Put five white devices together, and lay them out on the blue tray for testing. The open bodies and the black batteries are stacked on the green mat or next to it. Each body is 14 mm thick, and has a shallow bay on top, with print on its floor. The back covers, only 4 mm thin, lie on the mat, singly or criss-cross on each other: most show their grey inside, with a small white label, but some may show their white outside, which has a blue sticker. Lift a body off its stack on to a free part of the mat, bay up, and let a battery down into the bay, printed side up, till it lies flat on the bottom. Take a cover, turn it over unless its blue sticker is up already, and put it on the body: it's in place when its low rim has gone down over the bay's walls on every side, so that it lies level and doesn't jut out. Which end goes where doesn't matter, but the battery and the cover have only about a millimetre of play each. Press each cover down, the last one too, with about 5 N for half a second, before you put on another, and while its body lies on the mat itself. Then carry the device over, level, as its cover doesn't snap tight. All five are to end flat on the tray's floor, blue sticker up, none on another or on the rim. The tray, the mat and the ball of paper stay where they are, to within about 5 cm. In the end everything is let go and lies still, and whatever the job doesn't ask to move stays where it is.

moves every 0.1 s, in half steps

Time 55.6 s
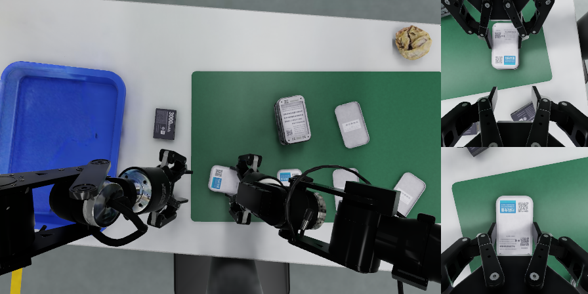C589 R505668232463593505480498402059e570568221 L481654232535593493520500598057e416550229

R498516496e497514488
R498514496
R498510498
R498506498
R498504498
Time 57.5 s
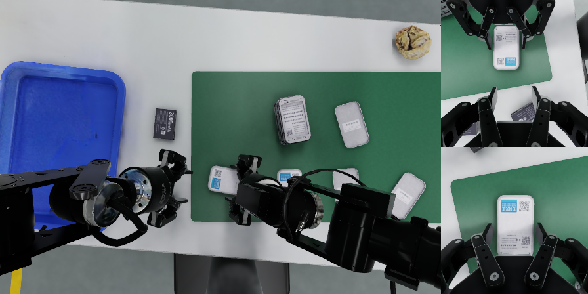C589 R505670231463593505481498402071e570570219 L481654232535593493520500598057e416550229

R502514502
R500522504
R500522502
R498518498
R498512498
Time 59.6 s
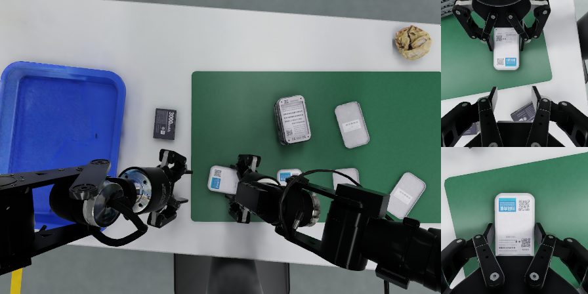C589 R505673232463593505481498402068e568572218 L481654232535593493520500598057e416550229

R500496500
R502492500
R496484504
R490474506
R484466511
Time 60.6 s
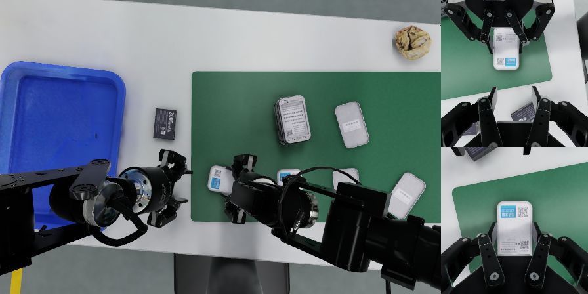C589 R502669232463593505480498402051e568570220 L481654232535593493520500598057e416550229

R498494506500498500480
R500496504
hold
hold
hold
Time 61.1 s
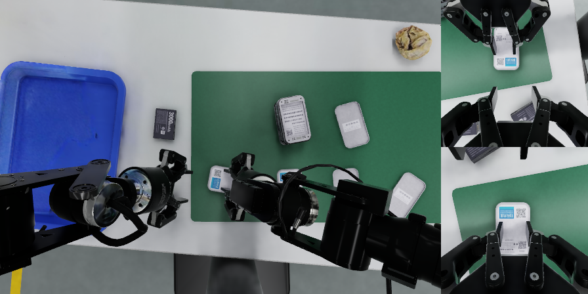C589 R502668233463593505481497402039e568569220 L481654232535593493520500598057e416550229

R502504498
R502506498
R504506496
R506508496
R506510494
R506510492
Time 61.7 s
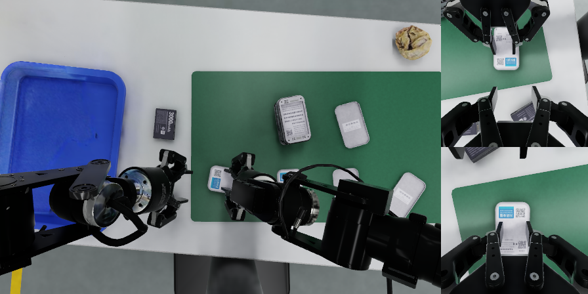C589 R502668233463593505481498402039e568569220 L481654232535593493520500598057e416550229

R506510492
R508510492
R506510492
R506508494
R504508494
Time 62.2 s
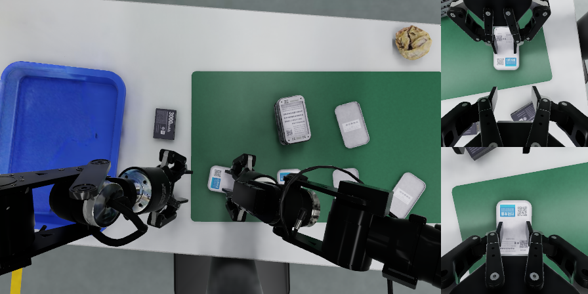C589 R503669232463593505481498402039e569570220 L481654232535593493520500598057e416550229

R504506496
R504506496
R504504496
R504504496
R504504496
R504504496
R504504496
R502504496
R502504496
R502504496
R504502496
R504502496
R504502496
R504502496
R502504496
R502504496
R502504496
R504504496
R504504496
R500500500
R498496502
R498498502500500498538
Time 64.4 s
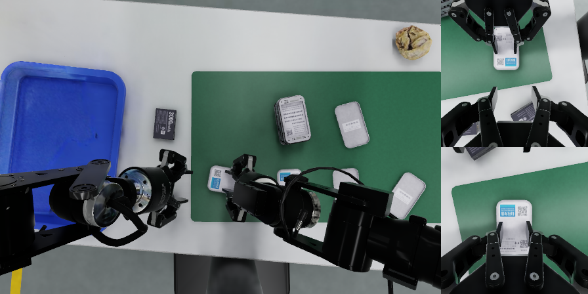C589 R503669232463593505481498402044e569570219 L481654232535593493520500598057e416550229

R498498502500500498538
R498496502500500500528
R494496500500500500509
R496496500
R496496500
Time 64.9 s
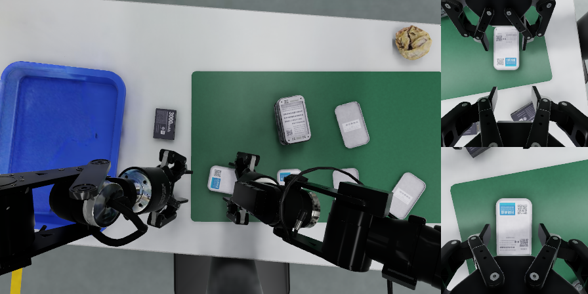C589 R503669232464593505481498402077e569570219 L481654232535593493520500598057e416550229

R494496502
R496496502
R496494502
R498492502
R500486500
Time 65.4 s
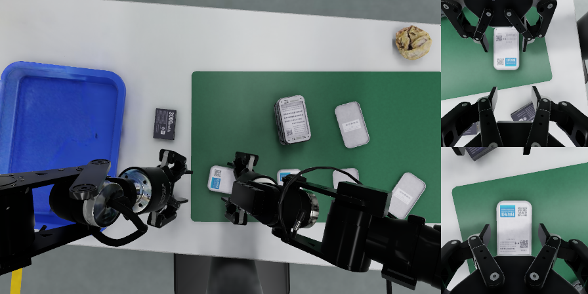C589 R502668232463593505481498402077e569570220 L481654232535593493520500598057e416550229

R502482500
R504482502
R506486502
R506490502
R506494502
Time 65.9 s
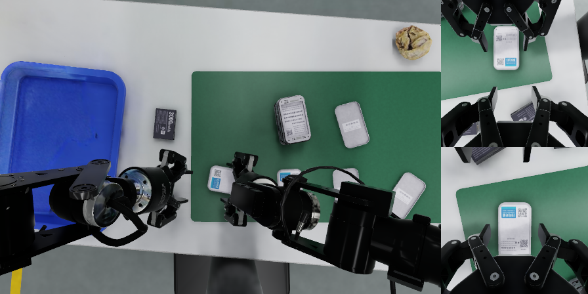C589 R502666232463593505481498402077e570569220 L481654232535593493520500598057e416550229

R506498502
R506500502
R506500502
R504502502
hold
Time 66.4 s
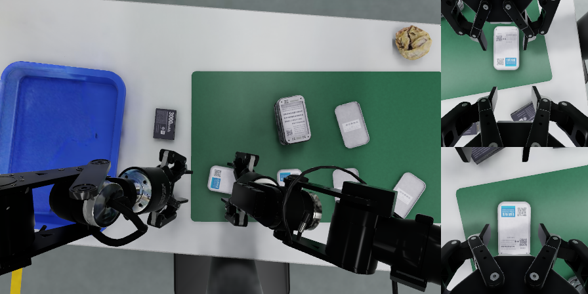C589 R502666232463593505481498402077e570568221 L481654232535593493520500598057e416550229

hold
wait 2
R498498504500502502500e502502498
R489492513502510506500e504508494
R475482529502524510500e507516486
R468470551505538516500e513526475
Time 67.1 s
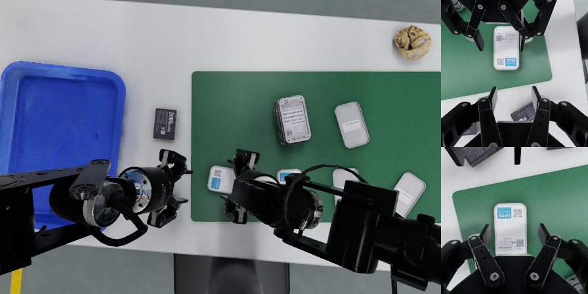C589 R502665235462592508477499403077e571569220 L481654232535593493520500598057e416550229

R467460574505556520500e516536465
R480452597507570522500e520544455
R503448620507586522500e524548445
R538448634505596518500e525552437
R578454641503606514500e527554431
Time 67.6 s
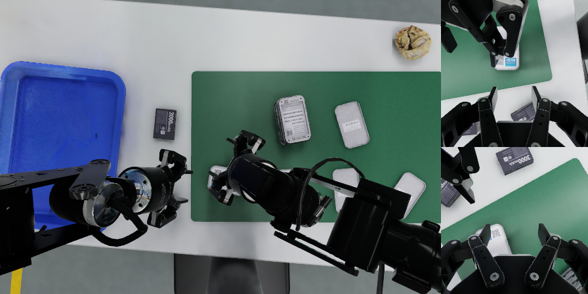C589 R498659247458588523450498413077e573574215 L481654232535593493520500598057e416550229

R620464637500610510500e527554425
R658476625496612504500e527550423
R687490604494610498500e525546423
R702500579492602494500e523540425
R701508555490592492500e519534431
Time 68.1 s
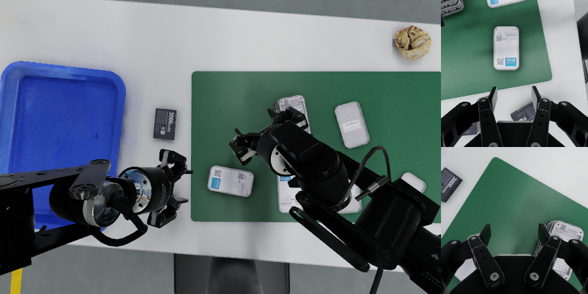C589 R518654266474587542411496454077e577581204 L481654232535593493520500598057e416550229

R682512532490578492500e517528441
R647512517490560494500e512520453
R604510505492542494500e509514468
R568506501494526496500
R542504498496516498500
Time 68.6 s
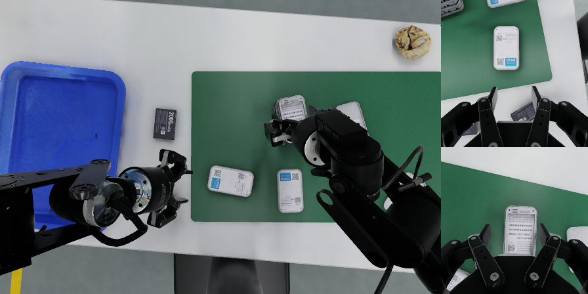C589 R535656270488589544402498479077e578584199 L481654232535593493520500598057e416550229

R524502497498510498500
R514502497498506500500
R508502496
R504502496
hold
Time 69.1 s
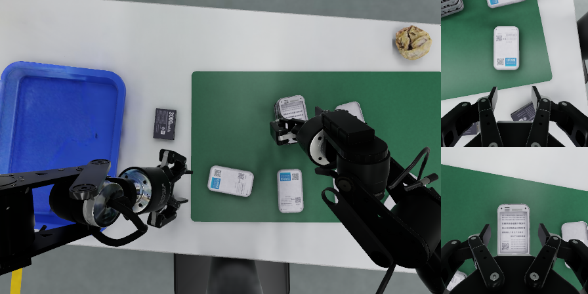C589 R539656270491590544401498483077e579584198 L481654232535593493520500598057e416550229

hold
hold
hold
hold
hold
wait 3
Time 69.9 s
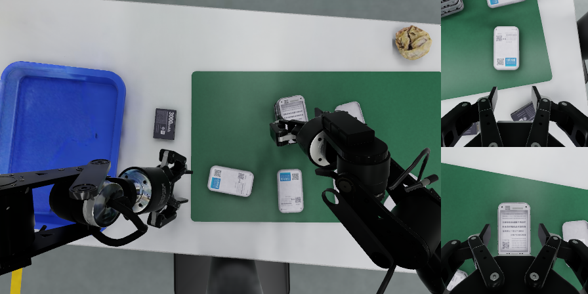C589 R538656269490590543401497483077e579584197 L481654232535593493520500598057e417551229

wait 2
R500498504
R502498504 L526508501
R502498504 L554514502
L578522500500500502500
L598528502
L582524500
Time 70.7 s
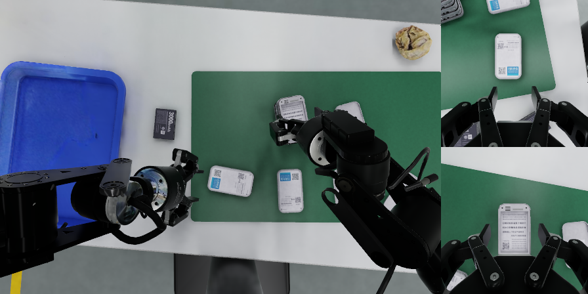C589 R538656270490590543402498483077e579584198 L488656232534594493520500598057e422554230

L582526500500500502521
L576526499500500502521
L572528499500500502514e575528511
L560522499e562520509
L550524500
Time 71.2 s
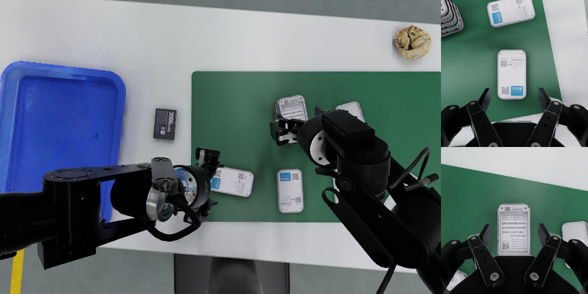C589 R539656270490590543401497483077e579584198 L498659232534594493520500598077e431558232

L540526498
L534524500
L530524499
L526522497
L522522497
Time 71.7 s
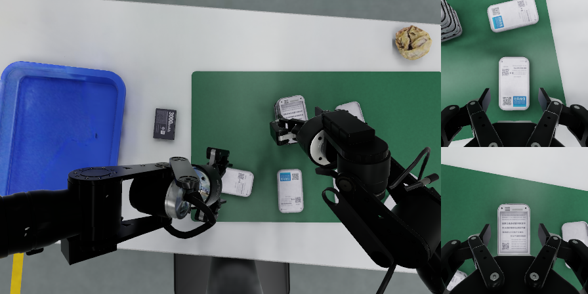C589 R539656270490590544401497483077e579584198 L502662232533594493520500598077e436561232

L520520497500500502500
L520520497
L516516497
L512512495
L506508496
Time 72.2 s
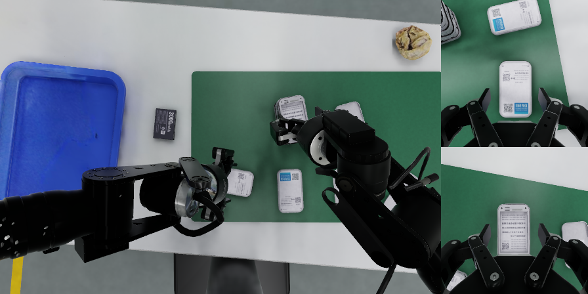C589 R539656270490590544401498483077e579584198 L505665232533594494520499598077e439563231

L504506496
L502504496
L502504496
L502502496
hold
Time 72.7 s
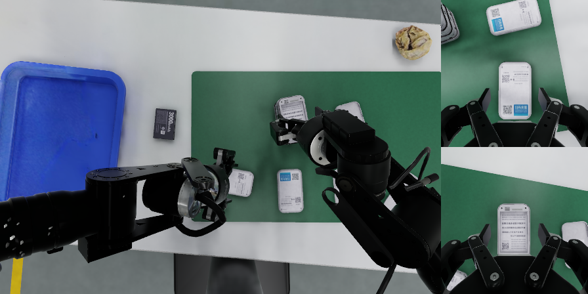C589 R539656270490590543401498483077e579584198 L505665232533594494520500598077e440563231

hold
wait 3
L498510502
L500520502
L498528500
L498532498
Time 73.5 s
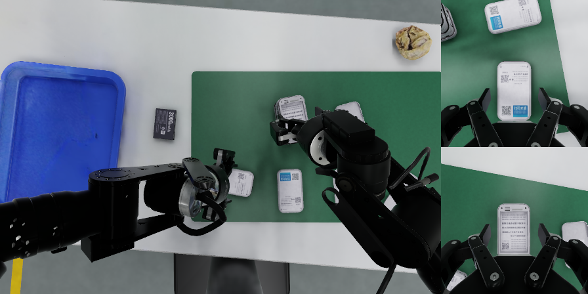C589 R539656270490590543401498483077e579584198 L505667232532594493520500598077e441564231

L500534500
L502534502
L502528502
L502526502
L502524502
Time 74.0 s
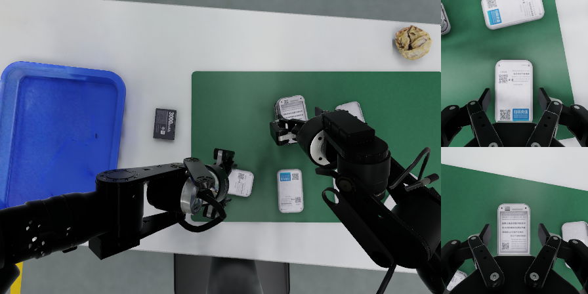C589 R539656270490590543401498483077e579584198 L505671232532594493520500598077e443567229

L502524502e503524484
L502522502e501524482
L502518502
L504514502
L502510502
